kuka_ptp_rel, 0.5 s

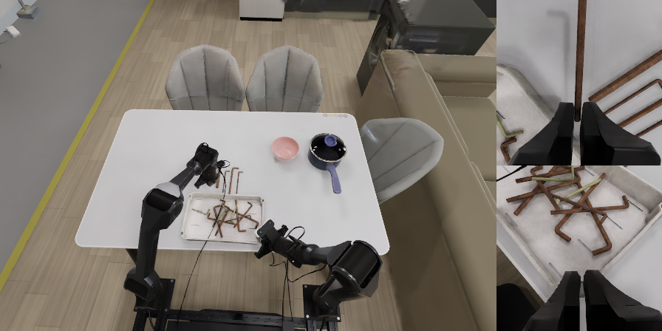R joints 46 86 -15 1 -21 -2, 203 -80 54, 48 50 -72, 72 -69 0, 2. L joints -21 127 -104 4 68 -74, 427 138 64, 7 6 -100, 77 -64 2, 5. Camera -140 -42 1045, 56 2 -83, 4 -100 0

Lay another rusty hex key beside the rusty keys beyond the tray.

R: GRIP(2.5)
L: PTP_REL {A1 -4.49, A2 2.38, A3 -5.10, A4 -3.64, A5 -0.09, A6 17.13}
L: GRIP(0.0)
